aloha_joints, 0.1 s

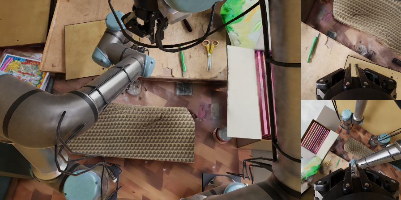R joints 112 -84 45 -51 -90 -9, 368 31 574, -1 0 -100, -52 85 0, 18. L joints 69 -70 108 -133 -94 -51, 580 158 70, 5 -9 -99, -49 87 -11, 18. Camera 80 3 976, 31 7 -95, 8 -100 -4
[1.196, -1.214, 1.886, -2.327, -1.637, -0.883, 0.21, 1.952, -1.460, 0.785, -0.891, -1.571, -0.160, 0.20]

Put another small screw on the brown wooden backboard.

[1.035, -1.200, 1.909, -2.330, -1.620, -0.686, 0.21, 1.952, -1.460, 0.785, -0.891, -1.571, -0.160, 0.20]
